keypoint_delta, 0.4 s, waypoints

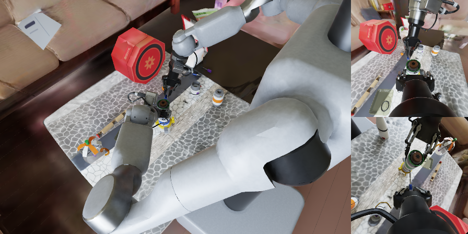R -45 866 737, -27 95 -16, -96 -26 7, 12. L -52 838 636, 23 71 67, 95 -1 -32, 56. Camera 992, 0 82 58, 100 0 0

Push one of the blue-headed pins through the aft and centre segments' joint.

R501501495489498503513505502 L502500500458501514536499488
